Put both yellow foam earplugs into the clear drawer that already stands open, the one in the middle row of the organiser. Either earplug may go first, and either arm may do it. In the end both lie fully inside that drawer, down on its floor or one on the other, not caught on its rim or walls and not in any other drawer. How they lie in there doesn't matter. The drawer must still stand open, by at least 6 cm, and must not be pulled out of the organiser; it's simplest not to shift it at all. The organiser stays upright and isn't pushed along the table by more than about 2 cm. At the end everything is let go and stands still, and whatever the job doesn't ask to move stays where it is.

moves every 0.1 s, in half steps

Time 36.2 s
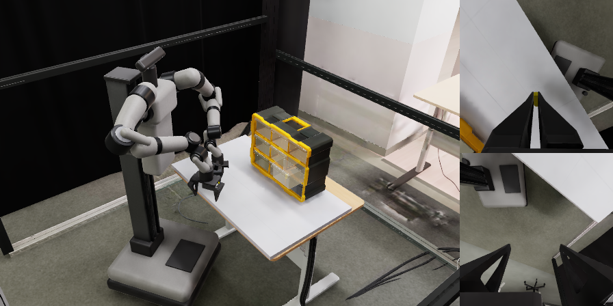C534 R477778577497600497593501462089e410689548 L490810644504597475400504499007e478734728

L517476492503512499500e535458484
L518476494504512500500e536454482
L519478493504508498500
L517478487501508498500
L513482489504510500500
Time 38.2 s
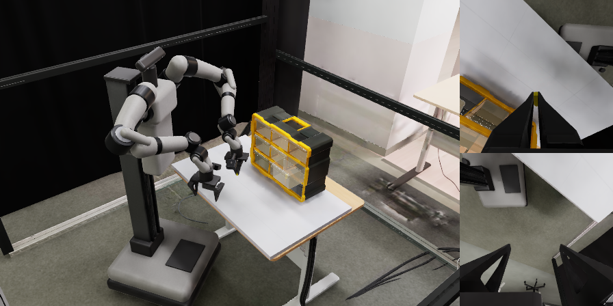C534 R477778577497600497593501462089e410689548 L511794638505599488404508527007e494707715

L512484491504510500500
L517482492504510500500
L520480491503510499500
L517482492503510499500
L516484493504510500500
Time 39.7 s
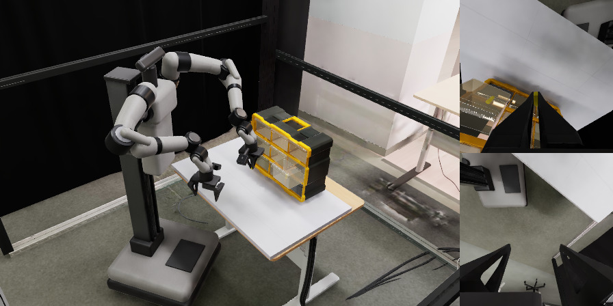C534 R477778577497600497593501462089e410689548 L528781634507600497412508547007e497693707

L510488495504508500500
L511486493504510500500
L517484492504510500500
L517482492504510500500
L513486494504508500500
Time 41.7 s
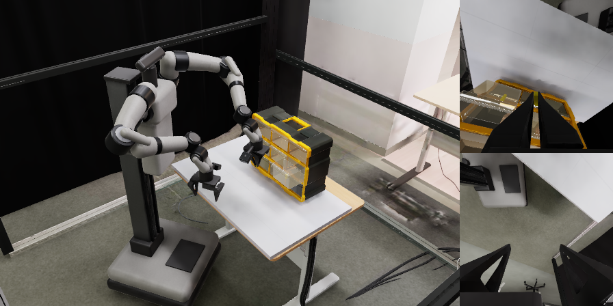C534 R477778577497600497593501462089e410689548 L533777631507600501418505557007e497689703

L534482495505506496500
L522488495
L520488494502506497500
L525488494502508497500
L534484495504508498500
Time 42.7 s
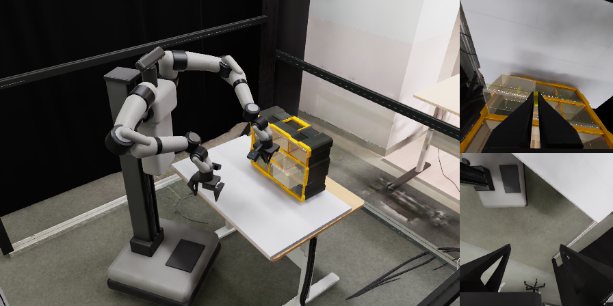C534 R477778577497600497593501462089e410689548 L544772630510599506426503567007e498686699

L535488493502506497500
L535488493502508497500
L534488495504508498500
L533488496504506498500
L531492495502508497500
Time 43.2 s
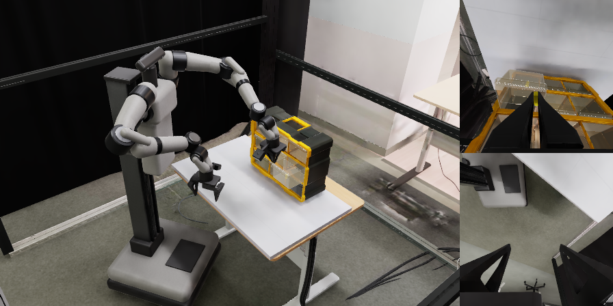C534 R477778577497600497593501462089e410689548 L552769629512599508432502573007e499687695

L534496495502508497500
L534500498504508498500
L534500498504508498500
L532500498504508498500
L529504499504506498500
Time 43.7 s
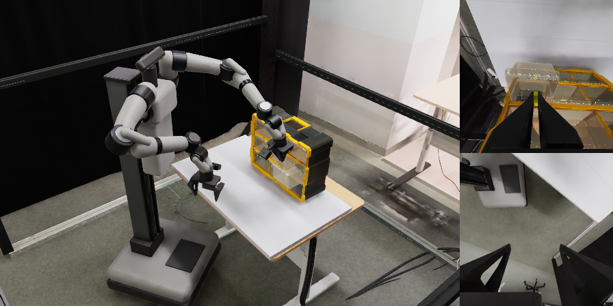C534 R477778577497600497593501462089e410689548 L560767628516598511438502578007e499687691

L523514500503504499500
L522522499502504501500
L521526501502504501500
L521526504503504499500
L519524500
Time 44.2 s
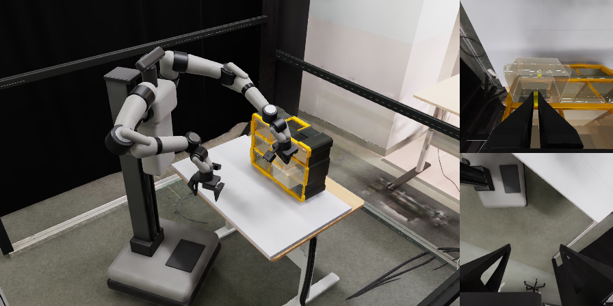C534 R477778577497600497593501462089e410689548 L566771629517598513441500581007e500691687

L514526499
L509530501
L506534501
L508536502
L506530501
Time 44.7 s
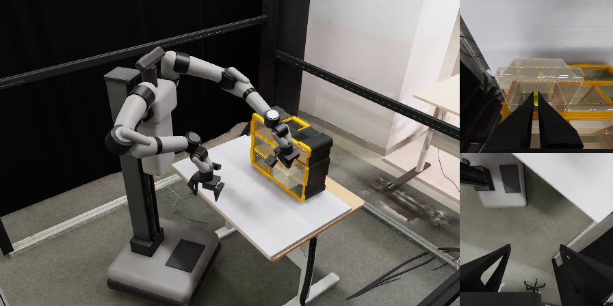C534 R477778577497600497593501462089e410689548 L568777629517598513442499581007e501695685

L506530501
L506530501
L506534501e504530498
L504528500e503526499
L501522503
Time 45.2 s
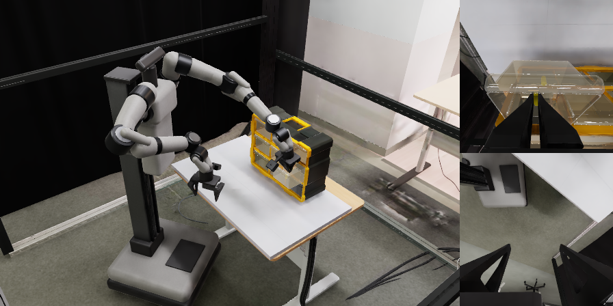C534 R477778577497600497593501462089e410689548 L569783629518598512442500581007e501700684

L499512502499500502519
L501508503500500500519
L502506501500500500511
L503506502
L502506501
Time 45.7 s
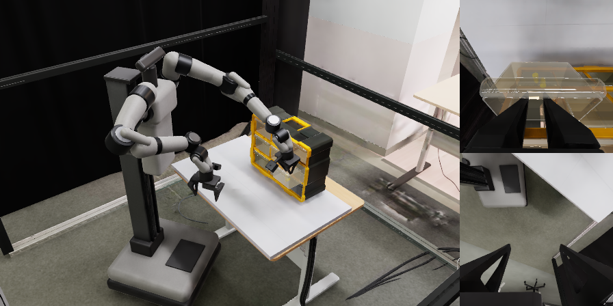C534 R477778577497600497593501462089e410689548 L569784630517598513442500582025e501700684

L502504501
L498490499
L498478496
L496470495
L497468501
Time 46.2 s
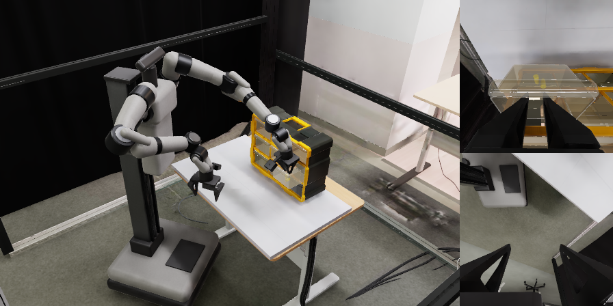C534 R477778577497600497593501462089e410689548 L567782628517598511443500582025e501699685

L498466503501498498540
L496468502503498499540
L496468500502498501531
L496466500500500500512
L496466500
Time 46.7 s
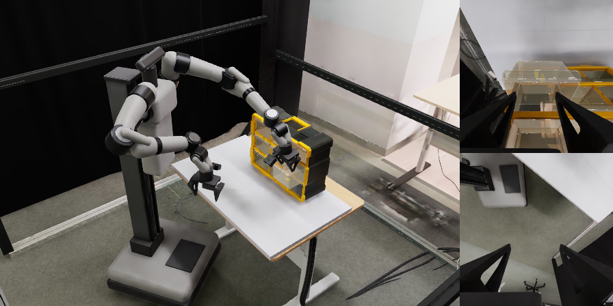C534 R477778577497600497593501462089e410689548 L566775627517598511443500582069e501695687

L496466500
L496466500
L496474500
L495474501
L492474502
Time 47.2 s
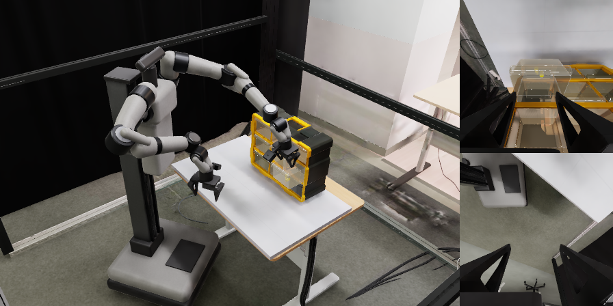C534 R477778577497600497593501462089e410689548 L565769626517598512443500582069e500691688

L494468499
L494466499
L492466498
L496478500
L499490502
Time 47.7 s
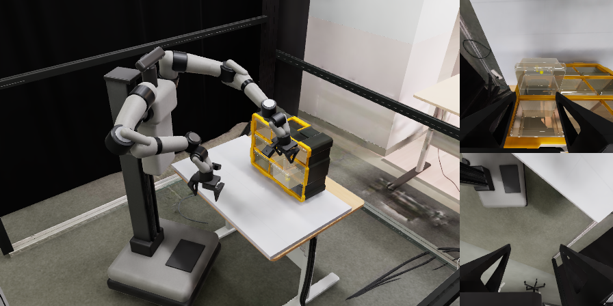C534 R477778577497600497593501462089e410689548 L563763625517598512443500582069e500688689

L500498504
L500498504
L500498504
L500498504
hold
hold
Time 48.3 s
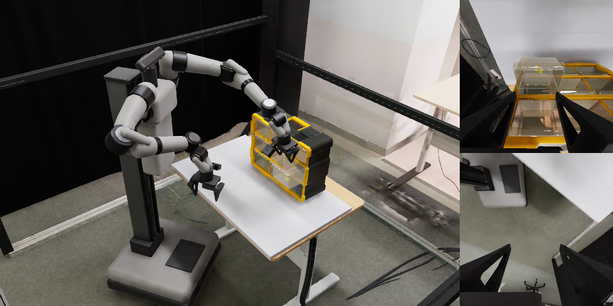C534 R477778577497600497593501462089e410689548 L563762626517598512442500582069e500688689

hold
hold
hold
hold
hold
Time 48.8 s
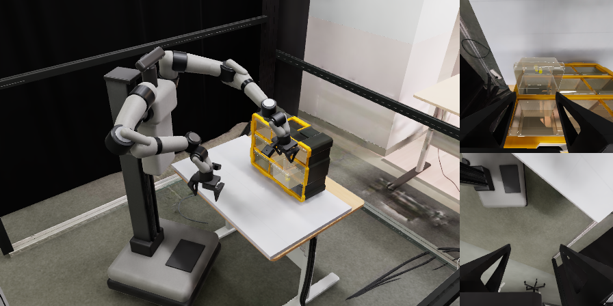C534 R477778577497600497593501462089e410689548 L563762626517598512442500582069e500688689

hold
hold
hold
hold
hold
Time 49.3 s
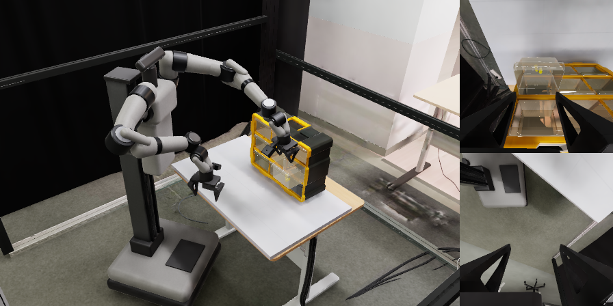C534 R477778577497600497593501462089e410689548 L563762626517598512442500582069e500688689

done
